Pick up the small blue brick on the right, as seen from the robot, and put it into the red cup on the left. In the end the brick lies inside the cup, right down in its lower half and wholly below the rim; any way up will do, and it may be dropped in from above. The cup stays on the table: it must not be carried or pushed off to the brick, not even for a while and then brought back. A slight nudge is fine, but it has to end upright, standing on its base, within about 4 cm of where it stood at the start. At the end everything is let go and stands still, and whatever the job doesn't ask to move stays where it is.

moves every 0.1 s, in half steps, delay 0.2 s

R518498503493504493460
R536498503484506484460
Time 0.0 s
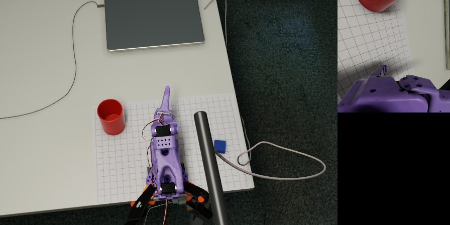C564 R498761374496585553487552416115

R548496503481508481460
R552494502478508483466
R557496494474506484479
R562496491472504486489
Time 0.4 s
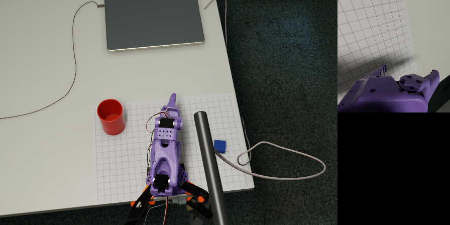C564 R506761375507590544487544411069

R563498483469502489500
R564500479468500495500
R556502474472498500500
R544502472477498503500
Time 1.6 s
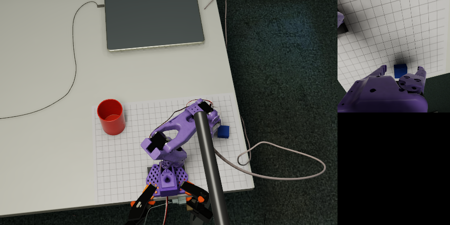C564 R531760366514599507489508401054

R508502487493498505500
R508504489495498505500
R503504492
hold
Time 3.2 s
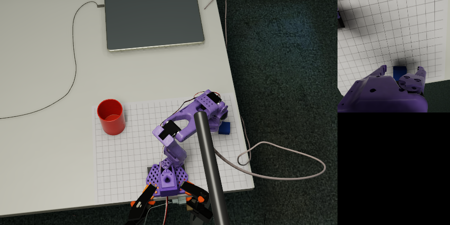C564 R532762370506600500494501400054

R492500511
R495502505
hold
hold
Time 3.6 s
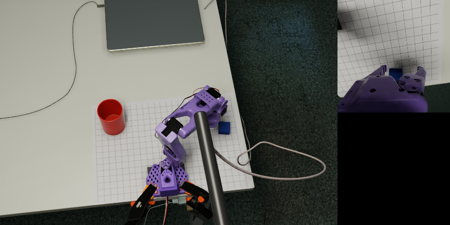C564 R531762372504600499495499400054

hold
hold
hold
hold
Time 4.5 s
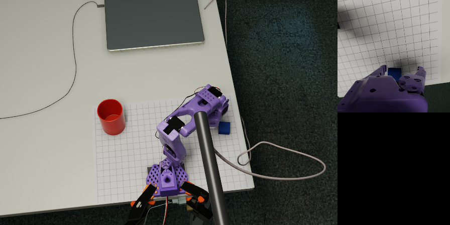C564 R533762373504600498494499400054

R532510490500504500500
R517516494
R510522497
R505522495
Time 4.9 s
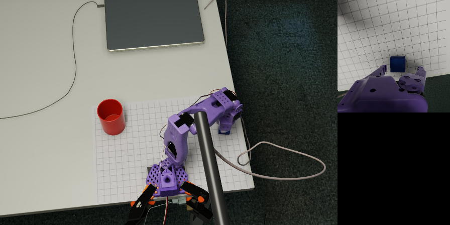C564 R540765371502600497491497400054

R503520492
R501512494
R501512494
R501516494
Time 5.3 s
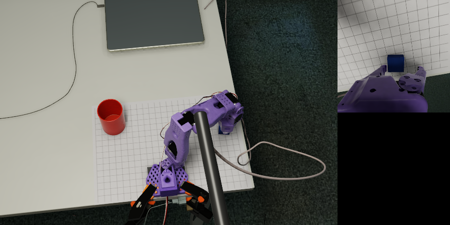C564 R542768372504600498491498400054

R499518494
R499516496
R499510494
R499506494498498502460
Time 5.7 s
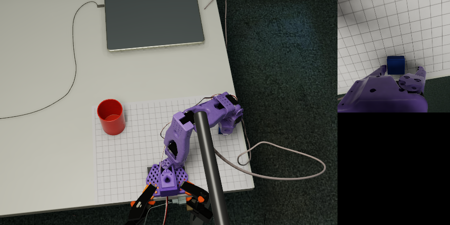C564 R542770372504600498491499400054

R501504496498498502460
R501502496500500502460
R501502496500500500469
R501502496500498500469
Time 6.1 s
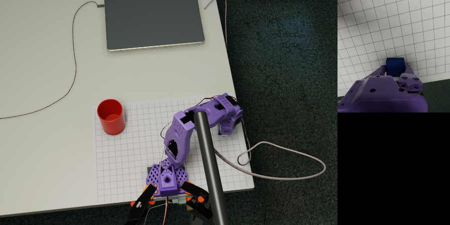C564 R542771371503600497491498400032

R501500496500500500469
hold
hold
hold
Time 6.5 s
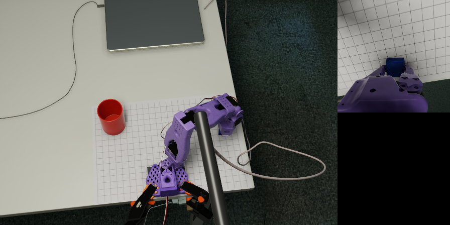C564 R542771371503600497491498400032

hold
R489476506
R478452515500502498490
R464448525502504498490
R455456530502504498490
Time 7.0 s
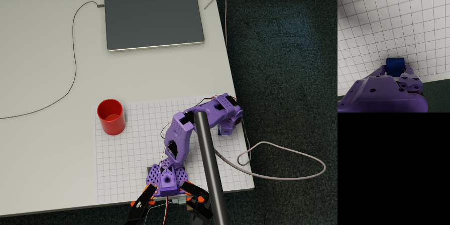C564 R541769371502600497491497400032

R451458529503504496490
R451458529505504497490
R448460527505504497490
R446460523505504497490
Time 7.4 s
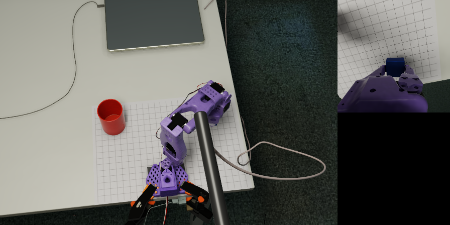C564 R531761375502600496487497401032

R445460520504506499490
R443460518504506499490
R441464516512504498490
R441464516521504497490
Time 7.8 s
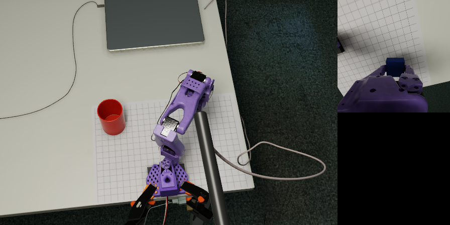C564 R520753379502600497482498402032

R438468511522506499490
R436472507522506503490
R433476504519504507490
R431482502515504510490
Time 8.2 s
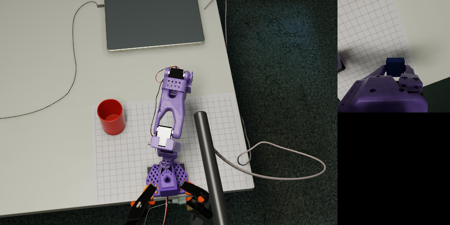C564 R508746383504599512477513404032

R431488500508504511490
R430492498502504512490
R430494494498504512490
R430496494496504512490
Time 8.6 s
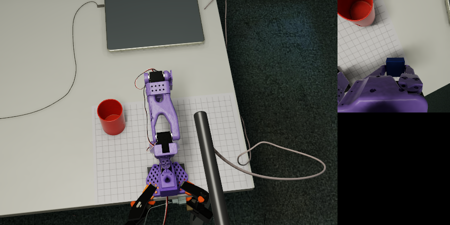C564 R494744383498598519471518406032

R431498490497506510490
R431498486495504509490
R438498485495504507490
R448500484493504505490
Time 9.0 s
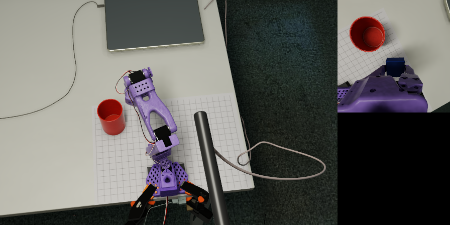C564 R480743381491598517466512407032

R458502486495502503490
R475500492
R479498491498502502490
R477498491
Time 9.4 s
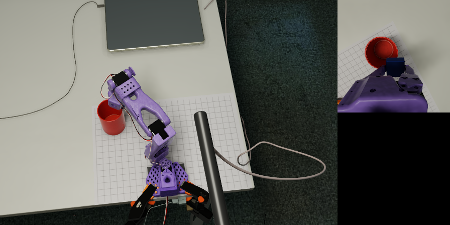C564 R471744378489599512463507407032

R475500490498500502490
R479500491
R483498491500502502490
R483498491
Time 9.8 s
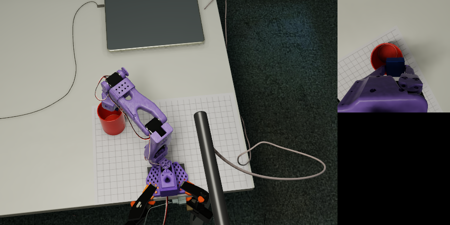C564 R467745377488599511462505408032

R483498491500500502490
R483498491
R488498496
R492496497
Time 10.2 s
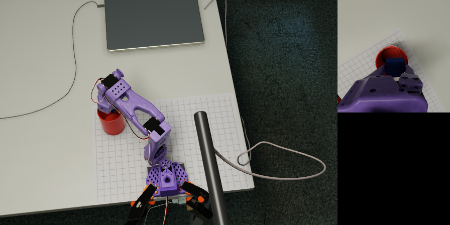C564 R464745375488599510461504408032

R496496497
R496496497
R494496497
R494498497
R496498499
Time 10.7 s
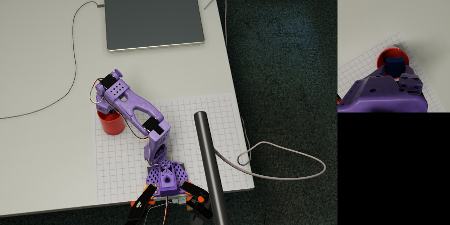C564 R464745375488599510461504408032

hold
hold
hold
hold
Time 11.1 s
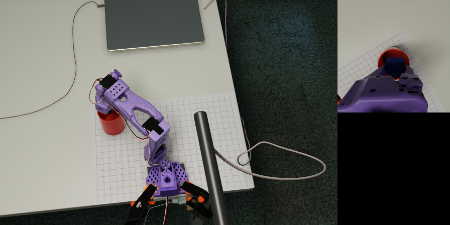C564 R463745375487599510461504408032

R500500500500502500522
R500500500500502500522
R500500500500500500519
R500500500500500500506
hold
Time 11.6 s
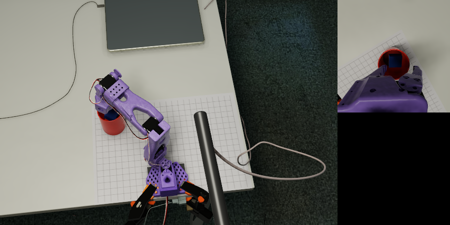C564 R463745375487599510460504408049

hold
hold
R519492519504508503500
R541484538510514503500
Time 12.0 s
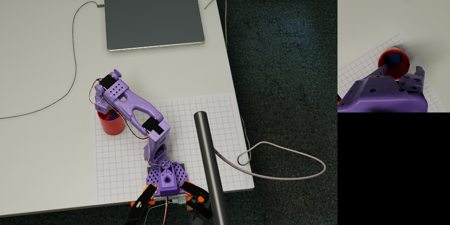C564 R463745375487599510460504408052

R548482543512518504500
R542486532510514501500
R537490526506512501500
R522494513504506501500
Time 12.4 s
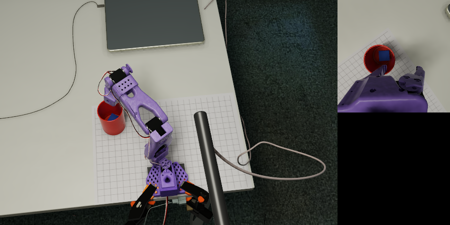C564 R470743381486598516451507413052

R519496509504504501500
R523496511502504498500
R523498511502506498500
R519500509
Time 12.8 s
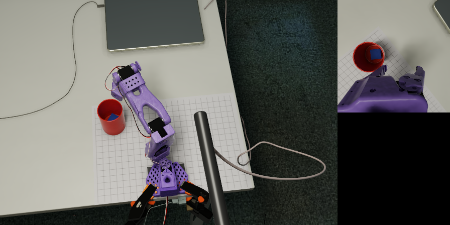C564 R474741384487597520447510416052

R517500507500504498500
R517500507
R517500507500504498500
R517498507
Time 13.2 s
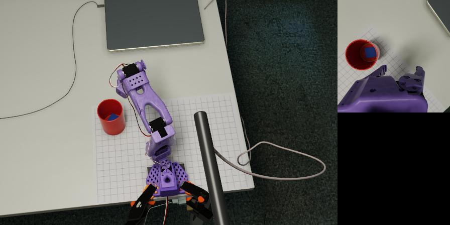C564 R477741386488597521444511418052

R512500504
R506500501
R504500501
R504500501
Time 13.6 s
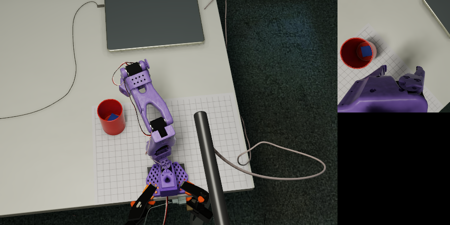C564 R479741387489597522443512419052

R504500501
R506500501
R504500501
hold
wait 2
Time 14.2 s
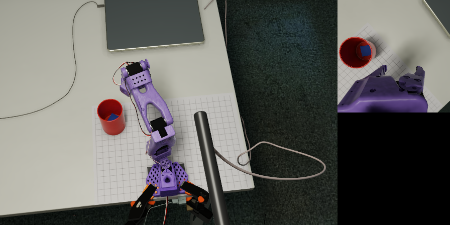C564 R480741387490597522443512419052

hold
hold
hold
hold
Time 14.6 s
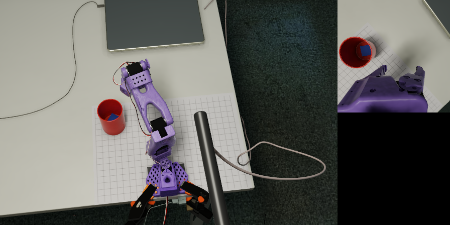C564 R480741387490597521443512419052

hold
hold
hold
hold
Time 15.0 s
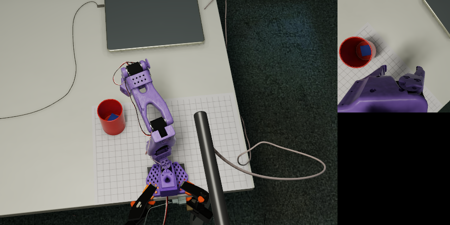C564 R480741387490597521443512419052

hold
hold
hold
hold
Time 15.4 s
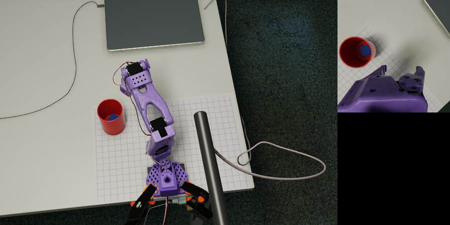C564 R480741387490597521443512419052

done
